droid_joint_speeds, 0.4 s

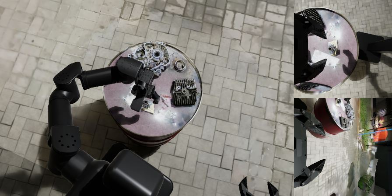R joints 7 -10 -45 -130 26 49 87, 379 -436 209, 75 33 -58, 40 -92 0, 95. L joints -54 48 -64 -95 -23 -35 -88, 399 186 97, -8 -4 -100, -23 97 -2, 86. Camera 140 -14 1320, 21 16 -96, 59 -81 0

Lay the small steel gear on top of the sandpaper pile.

[0.00, 0.00, 0.00, 0.00, 0.00, 0.00, 0.00, 0.00, -0.25, 0.00, -0.13, 0.06, 0.14, -0.01, -0.04, 0.00]
